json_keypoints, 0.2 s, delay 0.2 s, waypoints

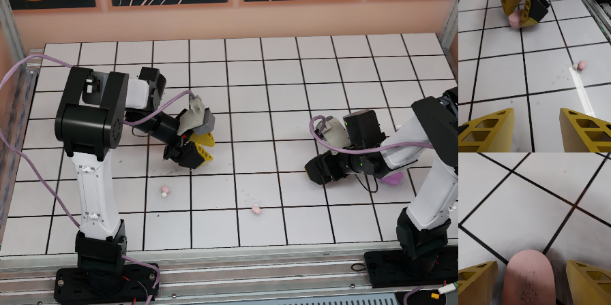R 282 -166 25, 60 40 -69, 56 -83 0, 63. L 270 95 95, -11 -81 -58, -99 15 -3, 36. Camera -672 116 1124, 67 -5 -74, -7 -100 0
{"right": {"points": [210.4, -214.2, 107.9, 258.7, -131.7, 24.4, 305.1, -200.0, 24.6]}, "left": {"points": [282.4, 192.4, 163.8, 242.3, 99.3, 93.9, 297.2, 91.0, 95.5]}}

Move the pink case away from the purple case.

{"right": {"points": [202.2, -218.9, 99.3, 246.4, -135.6, 14.0, 295.0, -204.0, 13.6]}, "left": {"points": [282.0, 192.8, 163.3, 241.7, 99.9, 93.0, 297.0, 91.5, 94.8]}}
